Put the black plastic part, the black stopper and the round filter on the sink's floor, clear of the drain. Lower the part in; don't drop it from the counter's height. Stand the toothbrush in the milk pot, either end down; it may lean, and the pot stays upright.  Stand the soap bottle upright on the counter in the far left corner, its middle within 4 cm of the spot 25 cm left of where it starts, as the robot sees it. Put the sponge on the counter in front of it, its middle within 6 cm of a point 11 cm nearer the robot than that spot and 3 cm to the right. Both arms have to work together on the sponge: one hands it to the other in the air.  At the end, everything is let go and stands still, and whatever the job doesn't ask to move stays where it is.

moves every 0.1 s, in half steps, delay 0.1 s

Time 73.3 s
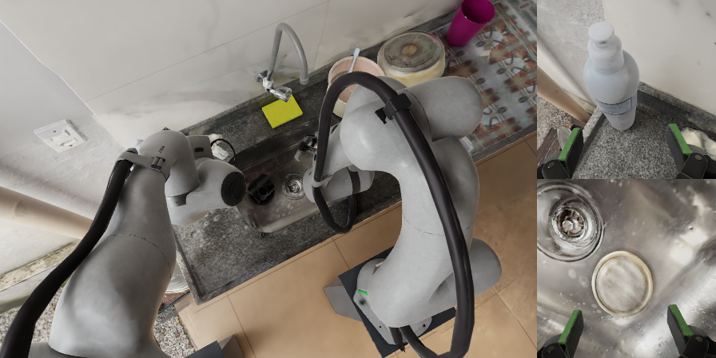C574 R548804347502600501540498592090e556636315 L430738332438569538554502584090e452616221

R502406486497494501500 L536486461487508483500
R504404487496494501500 L538490462483510480500
R504394487496494501500 L545494460481510475500
R504412489496494499500 L536492467486510479500
R508406490498494499500 L537492470486512479500
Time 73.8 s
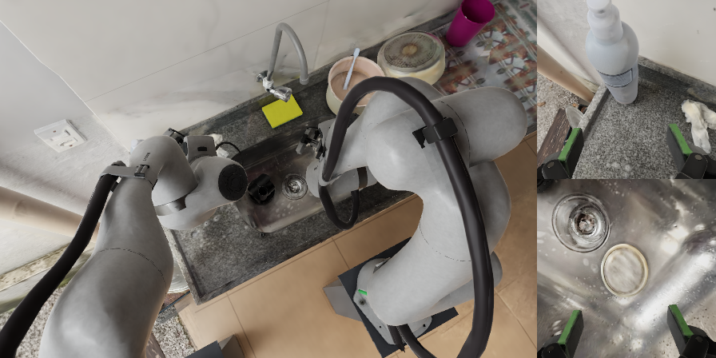C574 R548789346500600501540499592090e562624303 L436737327446579530556507583090e450614217

R508402488 L540492467485512476500
R510394489497498497500 L545494464481512473500
R509412490 L534492473488510479500
R515408492499502497500 L536496472490514480500
R518404491499508497500 L544502468490518480500
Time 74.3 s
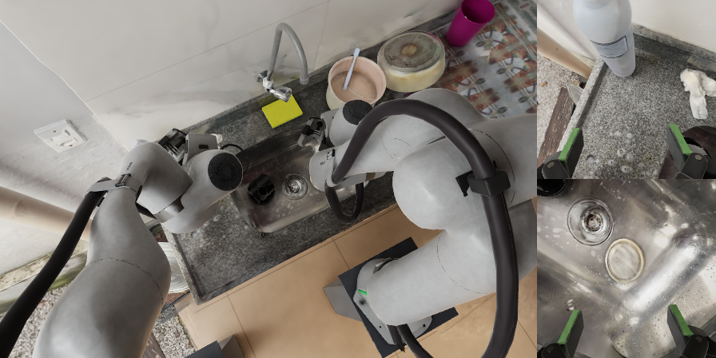C574 R548774346499600500540500592090e568614287 L443738322457588522560509579090e450612213

R520396492499510497500 L552506462486520479500
R517414493499508497500 L542502469491516482500
R521410492501512498500 L544506468492520485500
R524408491499514497500 L549512465494524485500
R528398492499518497500 L559518460492528485500
